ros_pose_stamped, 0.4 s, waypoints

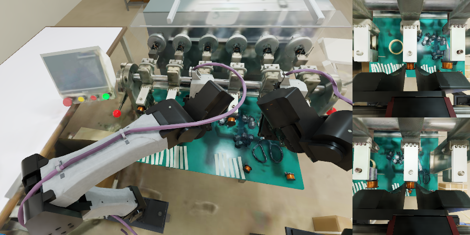R 288 -85 226, 77 -1 -64, 0 -100 1, 26. L 286 122 228, 76 0 -65, 1 -100 1, 26. Camera -11 98 680, 53 18 -83, 19 -98 -10
right_pose: {position: {x: 0.2883, y: -0.0853, z: 0.2256}, orientation: {x: 0.906, y: 0.001, z: 0.423, w: 0.005}}
right_gripper: {position: 0.0263}
left_pose: {position: {x: 0.2862, y: 0.1224, z: 0.2276}, orientation: {x: 0.907, y: 0.006, z: 0.420, w: 0.005}}
left_gripper: {position: 0.0264}

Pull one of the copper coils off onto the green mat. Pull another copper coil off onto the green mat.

right_pose: {position: {x: 0.2652, y: -0.0867, z: 0.2227}, orientation: {x: 0.910, y: 0.008, z: 0.415, w: 0.005}}
right_gripper: {position: 0.0061}
left_pose: {position: {x: 0.2653, y: 0.1238, z: 0.2221}, orientation: {x: 0.909, y: -0.002, z: 0.417, w: -0.002}}
left_gripper: {position: 0.0060}
